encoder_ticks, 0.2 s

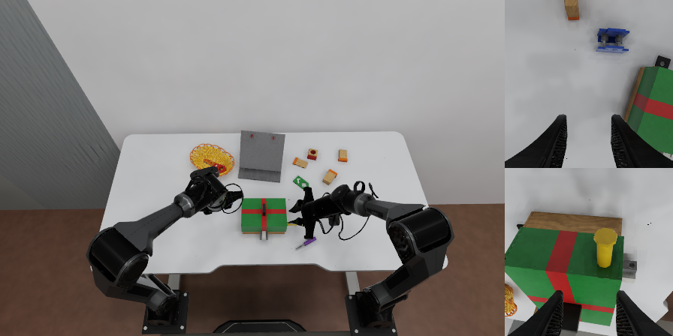R joints 24 90 -39 60 32 62, 250 -88 108, 15 55 -82, -99 5 -15, 32. L joints -38 83 -55 16 54 -65, 262 154 167, 28 6 -96, 29 -96 3, 32. Camera -156 42 1027, 54 0 -84, 1 -100 0
2323,3074,1609,2731,2408,2752,32,1616,2990,1421,2232,2665,1310,32

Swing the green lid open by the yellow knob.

2320,3093,1644,2745,2369,2681,31,1616,2990,1421,2232,2665,1310,33
